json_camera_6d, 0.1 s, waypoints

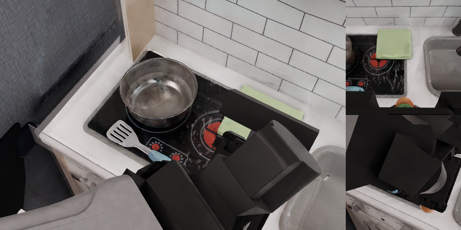R 76 112 550, 34 -8 94, 85 45 -27, 28. Camera 610, 0 -53 -85
{"arm": {"position": [0.076, 0.112, 0.550], "rotation": [0.398, -0.890, -0.222, 0.854, 0.448, -0.265], "gripper": 0.028}}

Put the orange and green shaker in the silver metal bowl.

{"arm": {"position": [0.077, 0.110, 0.549], "rotation": [0.390, -0.890, -0.234, 0.854, 0.445, -0.271], "gripper": 0.000}}
